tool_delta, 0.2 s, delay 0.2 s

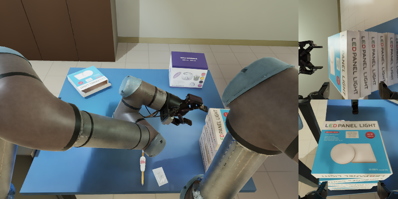R 475 596 508, -55 84 3, 5 0 100, 87. L 216 602 544, 88 47 1, -47 88 4, 88. Camera 837, 3 69 72, 100 -4 0

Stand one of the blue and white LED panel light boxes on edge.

R500500500500500500500 L525504527504507498500
